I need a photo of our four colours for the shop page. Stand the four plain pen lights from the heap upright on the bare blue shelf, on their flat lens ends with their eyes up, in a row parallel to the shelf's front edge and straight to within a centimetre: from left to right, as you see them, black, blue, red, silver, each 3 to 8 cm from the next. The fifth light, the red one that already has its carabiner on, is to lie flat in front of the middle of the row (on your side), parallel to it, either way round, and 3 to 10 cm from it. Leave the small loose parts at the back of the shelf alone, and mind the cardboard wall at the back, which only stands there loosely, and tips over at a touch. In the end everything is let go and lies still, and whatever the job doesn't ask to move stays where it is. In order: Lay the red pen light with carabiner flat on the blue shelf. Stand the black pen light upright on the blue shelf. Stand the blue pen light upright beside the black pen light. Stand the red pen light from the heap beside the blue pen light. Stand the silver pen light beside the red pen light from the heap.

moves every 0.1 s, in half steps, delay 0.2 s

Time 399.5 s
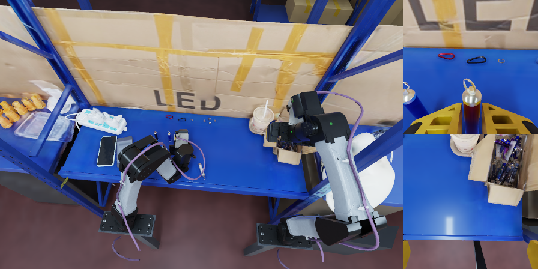C558 R575664353501589545600503492093 L478725394491522597599508508011

L493460512525492477490
L491466513521492481490
L491470513519492481490
L491474511517492483490
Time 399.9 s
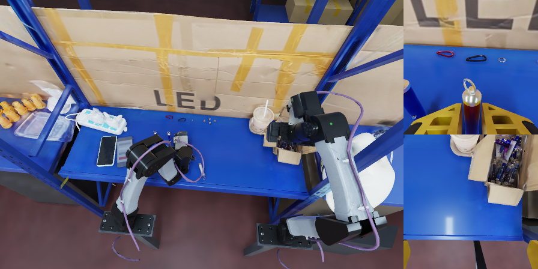C558 R575664353501589545600503492093 L478728394491519598600504509011

L494484508513494487490
L498492506510496491490
L502494504506500498490
L506498502500502502490
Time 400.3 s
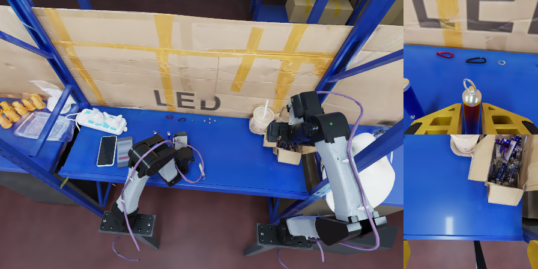C558 R575664353501589545600503492093 L477728394491517598600502509011

L506498502
L506498502
L504498502
L504498502
L502498504
L502498504
L504498502
L504498502
L504498502
L502498504
L502498504
L504498502
L504498502
L506486506504502498490
L509474510508502496490
L511468509510502493535
L513462511512502491535
L513460511514502491526
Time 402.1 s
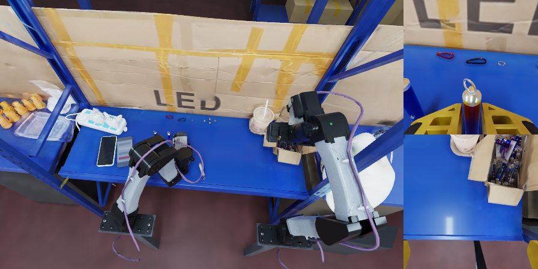C558 R575664353501589545600503492093 L477728394491516598600501509015

L513456513513502489500
L516428491514506493500
L518400471516512499500
L522390457513520509500
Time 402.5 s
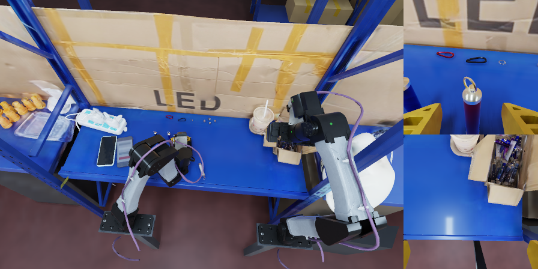C558 R575664353501589545600503492093 L477728394490517598600502509045

L528392452513526517500
L530422460506534534500
L530448464502540546500
L536460468499548556500
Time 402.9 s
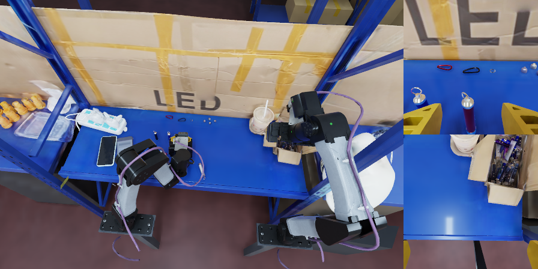C558 R575664353501589545600503492093 L479717388498514599600509501045

L542462470501554560500
L548462469501556562500
L548466469501558564500
L546470468499558566500
